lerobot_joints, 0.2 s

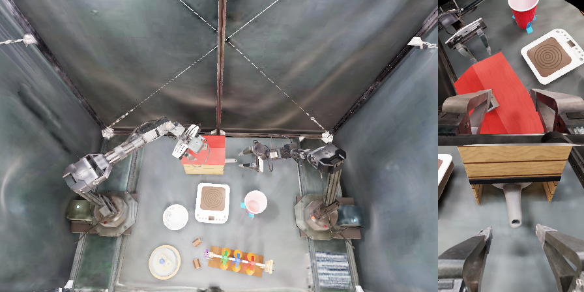R joints -60 23 40 105 55 -149, 268 -118 48, 0 91 -42, 100 -1 -2, 50. L joints 42 3 3 -29 67 83, 223 79 230, -14 -52 -84, -83 52 -18, 56. Camera -226 7 1233, 43 -1 -90, 2 -100 2
{"right_j1.pos": -59.6, "right_j2.pos": 23.1, "right_j3.pos": 39.6, "right_j4.pos": 105.1, "right_j5.pos": 55.2, "right_j6.pos": -149.2, "right_grip.pos": 72, "left_j1.pos": 42.4, "left_j2.pos": 3.2, "left_j3.pos": 2.8, "left_j4.pos": -28.7, "left_j5.pos": 66.7, "left_j6.pos": 83.0, "left_grip.pos": 81}

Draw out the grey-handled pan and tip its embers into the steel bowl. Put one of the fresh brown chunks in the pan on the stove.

{"right_j1.pos": -58.9, "right_j2.pos": 23.3, "right_j3.pos": 38.9, "right_j4.pos": 105.9, "right_j5.pos": 55.1, "right_j6.pos": -150.0, "right_grip.pos": 73, "left_j1.pos": 39.2, "left_j2.pos": 1.6, "left_j3.pos": 2.8, "left_j4.pos": -27.7, "left_j5.pos": 69.5, "left_j6.pos": 90.6, "left_grip.pos": 82}
